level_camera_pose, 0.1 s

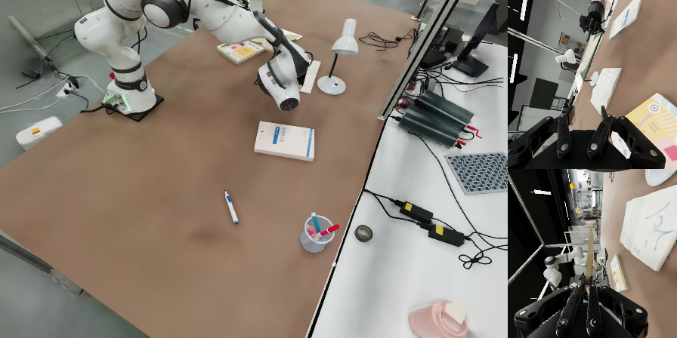R 142 654 1106, -5 4 100, 0 100 -4, 12. L 15 666 1395, 86 35 -36, -45 86 -23, 62. Camera 862, 5 80 59, 100 -6 0
R535663526495504600500600496012 L504666599586535464455586477062

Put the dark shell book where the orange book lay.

R536662531498500600500600500000 L503666590585522453469594488062
